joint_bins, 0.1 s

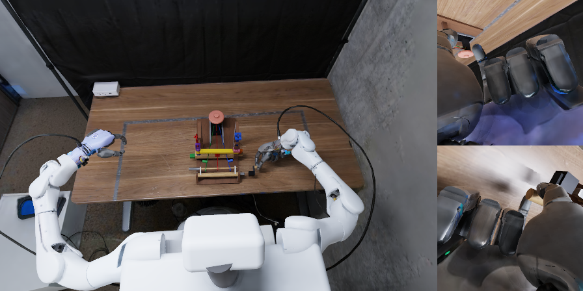R joints -31 -58 -36 -98 -3 -19 64, 442 -209 55, -66 27 -70, -72 4 69, 13, tips -56 -155 233, -55 -175 234, -27 -148 136, -6 -149 133, 15 -156 127. L joints 79 63 -34 -88 8 -50 -30, 465 398 273, 18 -38 -91, 96 -14 25, 24, tips -53 155 228, -52 187 228, -23 156 128, -5 159 123, 14 165 116. Camera -113 17 1304, 48 -2 -87, -4 -100 0

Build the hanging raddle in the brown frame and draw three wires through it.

128 129 127 127 127 126 128 0 128 128 128 128 128 128 128 128 128 128 128 128 128 128 128 128 128 128 128 128 128 128 71 128 128 128 128 128 128 128 128 128 128 128 128 128 128 128
